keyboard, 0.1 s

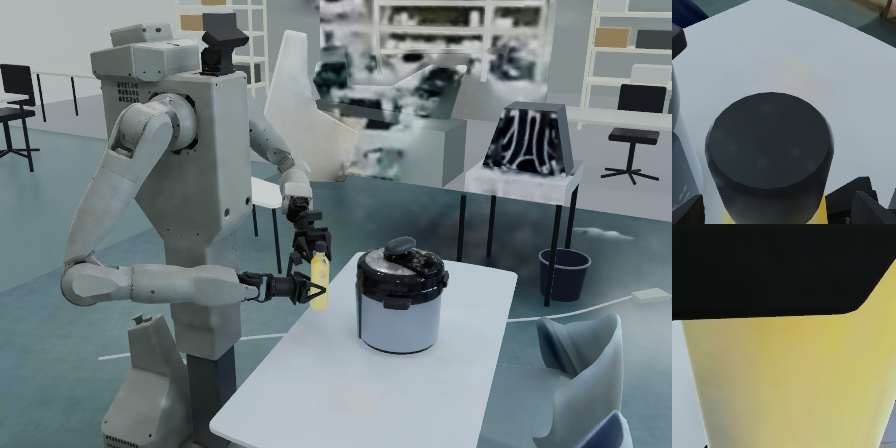R -48 830 1729, 92 18 35, 36 0 -93, 45. L -48 739 1734, 34 41 -85, -93 -1 -37, 60. Base. Camera 984, 0 34 94, 100 0 0

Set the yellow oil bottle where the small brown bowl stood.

R> d1 r8 w3 q1 l1 x14 L> d1 f2 z2
